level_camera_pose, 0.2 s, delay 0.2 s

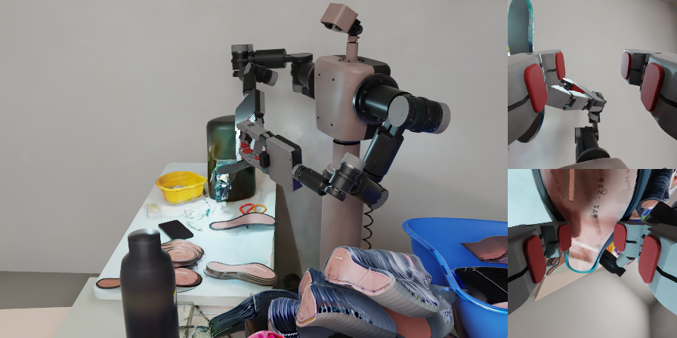R -13 582 1706, 1 59 -81, 50 -70 -51, 55. L -33 487 1622, -60 -13 79, -5 -98 -20, 84. Camera 889, 0 34 94, 100 0 0
R497646677501559419550430449055 L492622656440487579495402480084

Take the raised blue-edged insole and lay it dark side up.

R496632677502538408533412464055 L492622656440487579495402480086
